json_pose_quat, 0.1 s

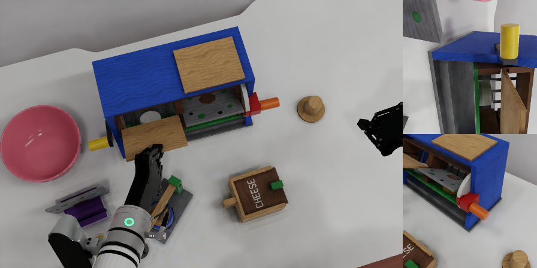R 340 -268 173, 51 43 -74, 65 -76 0, 0. L 406 71 147, 76 -44 -48, 53 -1 85, 5. Camera 179 64 947, 28 -9 -96, -30 -95 0
{"right": {"position": [0.340, -0.268, 0.173], "rotation": [0.124, -0.876, -0.321, -0.337], "gripper": 0.000}, "left": {"position": [0.406, 0.071, 0.147], "rotation": [0.470, 0.684, 0.523, 0.197], "gripper": 0.005}}

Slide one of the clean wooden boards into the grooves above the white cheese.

{"left": {"position": [0.411, 0.069, 0.145], "rotation": [0.471, 0.685, 0.520, 0.196], "gripper": 0.000}}
